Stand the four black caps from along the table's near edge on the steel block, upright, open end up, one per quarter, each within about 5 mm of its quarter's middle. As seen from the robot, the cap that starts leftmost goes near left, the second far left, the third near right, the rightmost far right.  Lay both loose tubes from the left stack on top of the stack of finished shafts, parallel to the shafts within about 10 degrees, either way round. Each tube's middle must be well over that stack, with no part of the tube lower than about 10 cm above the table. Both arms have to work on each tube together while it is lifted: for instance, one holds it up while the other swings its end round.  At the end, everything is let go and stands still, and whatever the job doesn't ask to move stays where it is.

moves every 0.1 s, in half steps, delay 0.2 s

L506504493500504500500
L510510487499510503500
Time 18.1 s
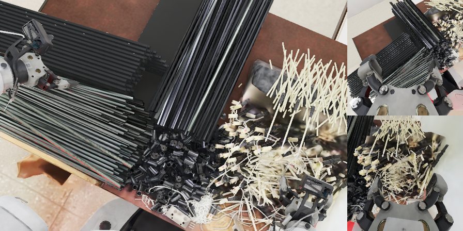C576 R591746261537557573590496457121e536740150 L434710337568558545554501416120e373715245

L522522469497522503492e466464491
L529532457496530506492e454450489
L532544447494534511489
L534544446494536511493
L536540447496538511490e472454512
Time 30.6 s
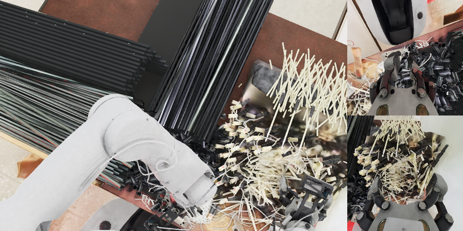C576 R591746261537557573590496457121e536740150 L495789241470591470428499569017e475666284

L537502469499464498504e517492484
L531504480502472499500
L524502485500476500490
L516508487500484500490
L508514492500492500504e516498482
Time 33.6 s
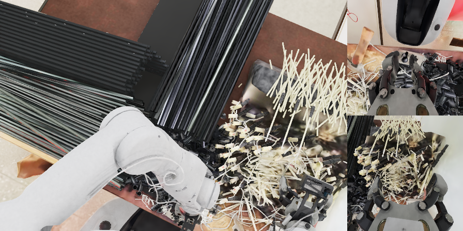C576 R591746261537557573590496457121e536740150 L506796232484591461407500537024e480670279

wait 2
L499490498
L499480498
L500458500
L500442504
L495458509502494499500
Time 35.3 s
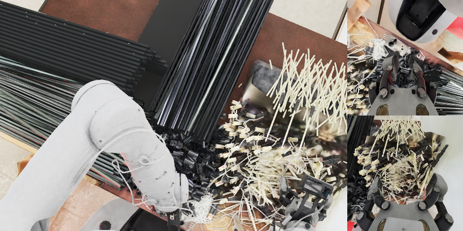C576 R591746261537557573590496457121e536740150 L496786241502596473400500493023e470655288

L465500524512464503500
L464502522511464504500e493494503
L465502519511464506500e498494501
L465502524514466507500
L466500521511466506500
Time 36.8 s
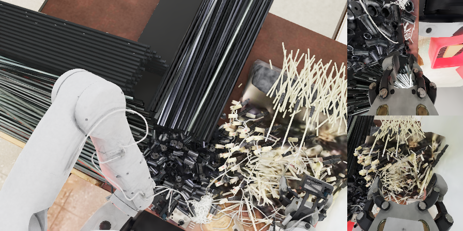C576 R591746261537557573590496457121e536740150 L471790258495600503443500418023e461659295

L489516511
L491512508501498502500
L493510505
L495506504e517496488
L495506504e520494487
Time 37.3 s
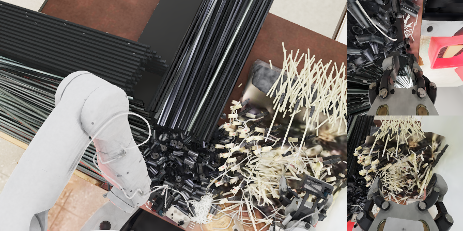C576 R591746261537557573590496457121e536740150 L468794260494600504444500417023e462661294

L495506509
L494508507
L493508505
L497504503
Le510496493
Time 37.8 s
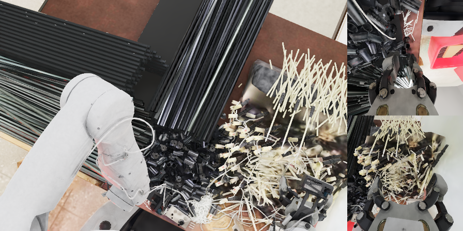C576 R591746261537557573590496457121e536740150 L466796261494600503445499417023e464661293

Le510494493
L500500504
L500500504
hold
hold
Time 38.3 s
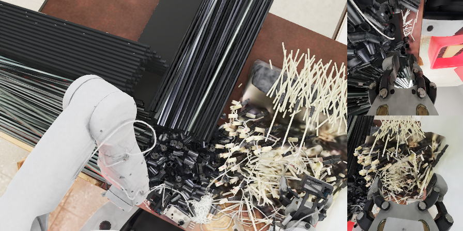C576 R591746261537557573590496457121e536740150 L466797261494600503445499417023e465661292

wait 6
L502504499
L503508501
L502510499
L498508496
L498508496e518502486
L498510496e522502484
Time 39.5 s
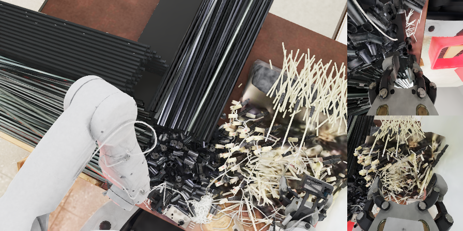C576 R591746261537557573590496457121e536740150 L467798262494600504445500417023e466662292

L500510500
L500508500
L497508497
L497510497
L497512497e518506486
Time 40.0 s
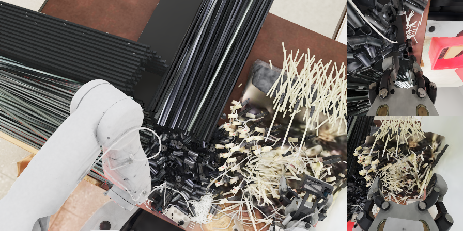C576 R591746261537557573590496457121e536740150 L467800262494600504445500417023e469663290

L498510494e521502482
L497508497
L499508498
L498512496
L497508497
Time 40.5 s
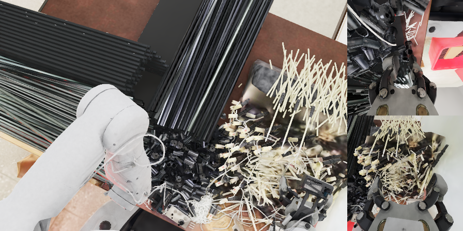C576 R591746261537557573590496457121e536740150 L467802262494600504445500417023e471664288

L497508497
L498508496e511504489
L498506494e511502489
L497502497
hold
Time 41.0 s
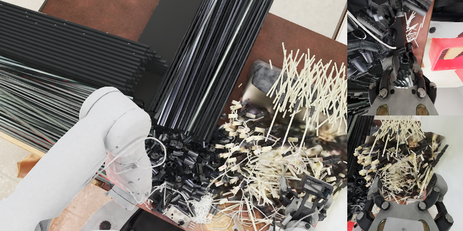C576 R591746261537557573590496457121e536740150 L467804262495600504445500416023e472665287

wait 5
L498500496
L498500494
L498500496500500500487
L498500496500500500487
L498500496500500500491
L498500496500500500493
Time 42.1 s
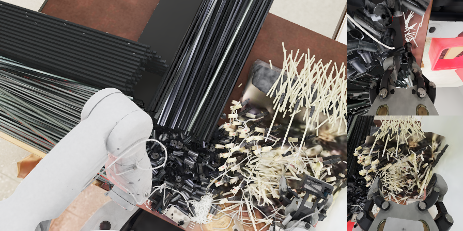C576 R591746261537557573590496457121e536740150 L467804262494600504445500417018e473666286

L498500496500500500493
L498500496500500500493
L498492496
L498486496
L500468500
L501454502
L501446502
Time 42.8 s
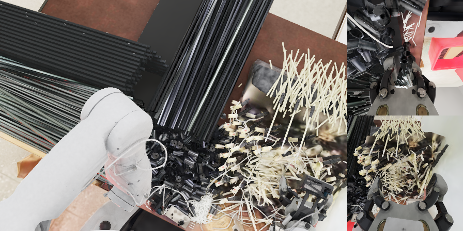C576 R591746261537557573590496457121e536740150 L466802261494600504445500417017e473664286

L500444500
L513464490500494500490
L527484482500488500490
L547496467499482498490
L558496458499478498490
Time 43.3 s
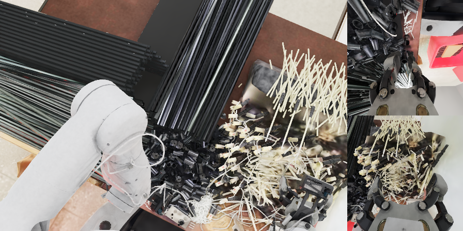C576 R591746261537557573590496457121e536740150 L467792260493600504447500415017e471654286

L555496457499480498490
L555498457499478498490
L559500455499476498490
L561498454499478498490
L555498457499478498490
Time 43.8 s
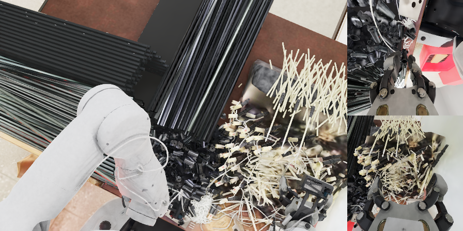C576 R591746261537557573590496457121e536740150 L480791251493600503465500406017e473658285

L551500461499480498490
L542500467500484500490e520514481
L534500472500488500490e520508481
L527500482499492498490
L520506487499494498490
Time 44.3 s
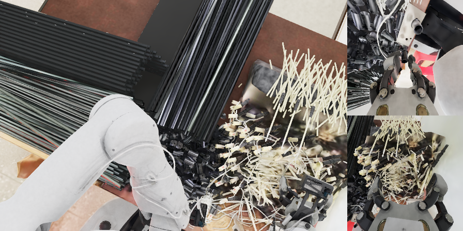C576 R591746261537557573590496457121e536740150 L491791242493600501482500402017e476663283

L513512490500494500490
L511512489
L508510492500496500490e512504486
L508508494e512500486
L506508499502498499490
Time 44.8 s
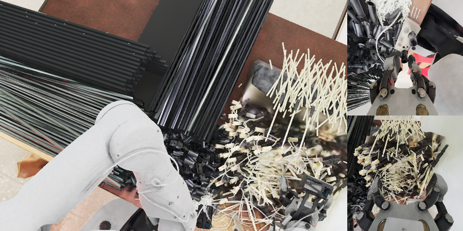C576 R591746261537557573590496457121e536740150 L495793239493600500487500401017e479665281

L506504499
L501506497
L500510500
L500508500
hold
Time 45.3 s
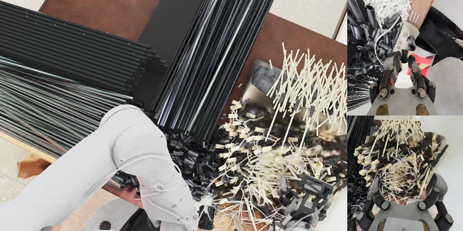C576 R591746261537557573590496457121e536740150 L497794238494600501488500401017e480666279

hold
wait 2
L501504497
L501506497
L500506500
hold
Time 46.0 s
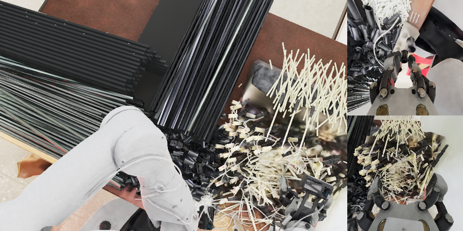C576 R591746261537557573590496457121e536740150 L497795237494600501488500401017e480667278

L500500500500500500514
L500500500500500500506
hold
hold
hold
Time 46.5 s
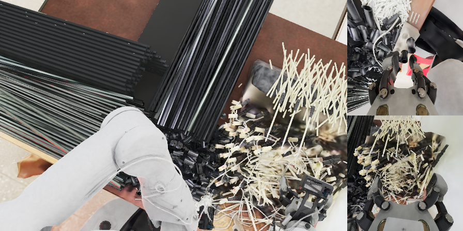C576 R591746261537557573590496457121e536740150 L497796238494600501489500401024e480668278

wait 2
L500490500
L500480500
L500458500
L499442503
L491456508499500494500
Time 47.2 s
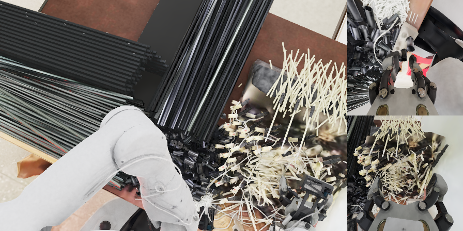C576 R591746261537557573590496457121e536740150 L497793237494600501488500401023e480666279

L481476512499500487500
L462500518498498479500
L455510522496498476500
L452514516497500482500e477500523
L468520507499500492500e502500499
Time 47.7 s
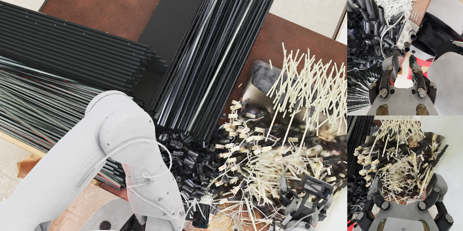C576 R591746261537557573590496457121e536740150 L494787240507600500488501401023e475660284

L481522506
L489522505499500498500
L493520503
L493516503e512504488
L494514502e515500485
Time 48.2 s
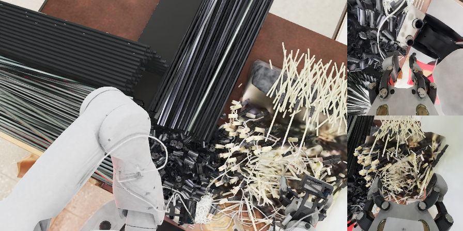C576 R591746261537557573590496457121e536740150 L488792242514599499488500401023e473663286

L498508505
L498508505
L496510502
L496510500
L498508501e511502489
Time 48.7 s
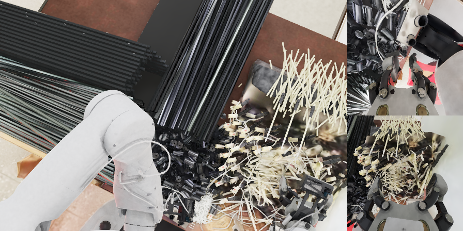C576 R591746261537557573590496457121e536740150 L488795243514599499489500401023e474664285

L500506500e511498489
hold
hold
hold
hold
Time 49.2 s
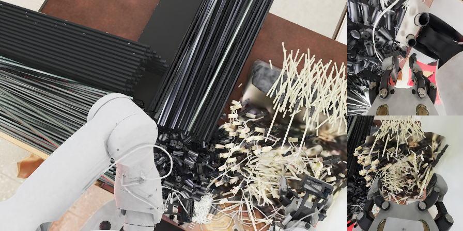C576 R591746261537557573590496457121e536740150 L487796242514599498488500401023e476665284

L501502502
L503506501
L502510499
L501508497
L501508497
L501510497
L499512498
L499508498
